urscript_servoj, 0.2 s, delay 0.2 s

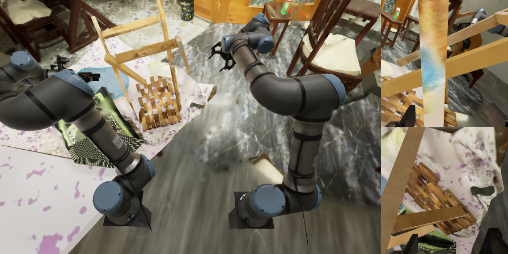R joints -80 -124 -67 -79 132 39, 702 -133 255, -12 66 -75, -52 -68 -52, 88. L joints -40 -120 -74 -143 38 129, 574 458 288, 25 -94 -24, -79 -34 52, 88. Camera -169 -28 1008, 53 2 -85, 2 -100 -1
servoj([-1.3969, -2.1558, -1.1721, -1.3826, 2.3028, 0.6783]) # right
rq_move(0) # right
servoj([-0.6907, -2.0978, -1.2954, -2.4917, 0.6573, 2.2564]) # left
rq_move(0) # left

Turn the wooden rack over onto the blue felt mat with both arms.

servoj([-1.3971, -2.2595, -1.0659, -1.4213, 2.3769, 0.7002]) # right
servoj([-0.7170, -2.2282, -1.1520, -2.6417, 0.6821, 2.3907]) # left
